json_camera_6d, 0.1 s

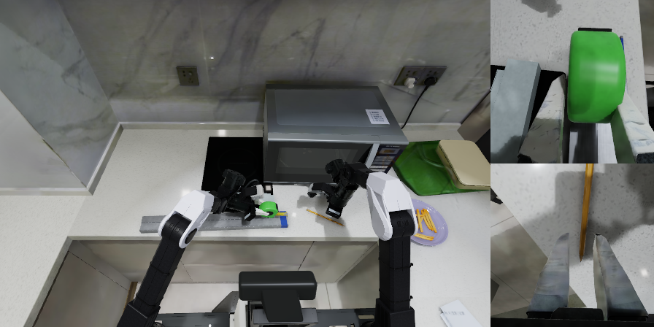R 321 180 925, -3 62 79, 47 -68 56, 22. L 74 172 924, 86 30 41, 4 76 -64, 34. Camera 885, 0 -64 -77
{"right": {"position": [0.321, 0.180, 0.925], "rotation": [-0.881, -0.389, 0.270, 0.472, -0.684, 0.556], "gripper": 0.022}, "left": {"position": [0.074, 0.172, 0.924], "rotation": [0.508, -0.569, -0.646, 0.037, 0.764, -0.644], "gripper": 0.034}}

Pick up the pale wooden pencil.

{"right": {"position": [0.321, 0.175, 0.920], "rotation": [-0.879, -0.266, 0.397, 0.462, -0.685, 0.563], "gripper": 0.024}, "left": {"position": [0.074, 0.171, 0.924], "rotation": [0.507, -0.569, -0.647, 0.037, 0.765, -0.643], "gripper": 0.000}}
